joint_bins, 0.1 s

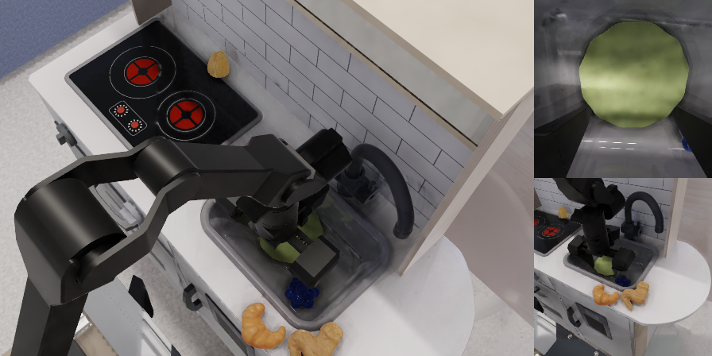R joints -1 121 70 -37 0 -5, 365 -5 13, 4 0 -100, 6 -100 0, 85. Camera 159 -214 795, 31 34 -89, 74 -67 0

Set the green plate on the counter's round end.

128 128 128 128 128 128 230
